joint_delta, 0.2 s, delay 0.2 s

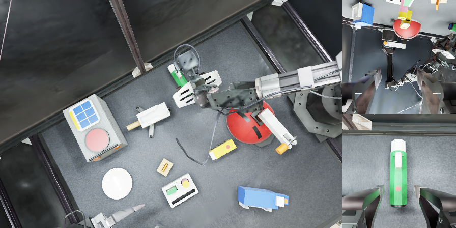R joints -26 21 14 -38 48 89, 292 -101 48, 50 0 -86, 1 -100 1, 48. L joints 6 -46 80 10 -22 -19, 26 184 187, 5 -97 -24, 98 9 -16, 53. Camera 131 52 753, 15 -8 -99, -51 -86 0

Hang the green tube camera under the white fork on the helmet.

R507514514481480529499
